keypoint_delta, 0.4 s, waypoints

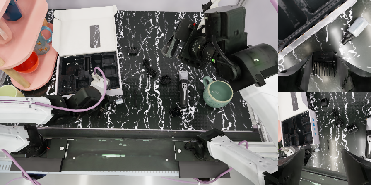R 115 430 349, -30 59 75, 89 46 -1, 71. L -160 706 286, 31 75 59, 88 1 -47, 46. Camera 724, 1 90 45, 100 -1 0

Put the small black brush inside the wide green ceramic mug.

R458552501520543482514513479 L478448492443503529522504481
